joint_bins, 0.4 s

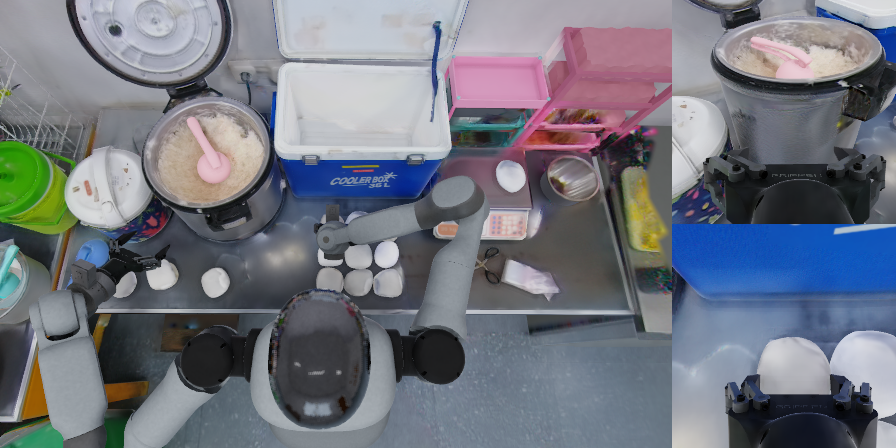R joints -157 -75 85 108 148 17 61, 432 -14 17, 42 0 -91, 0 -100 0, 77. L joints 142 -53 -114 -121 -52 34 51, 303 472 286, 77 -29 -57, -37 -93 -2, 102. Camera -12 -14 1308, 33 -1 -94, 1 -100 1

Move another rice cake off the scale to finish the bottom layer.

128 128 128 128 129 129 128 225 128 128 128 128 128 128 128 255
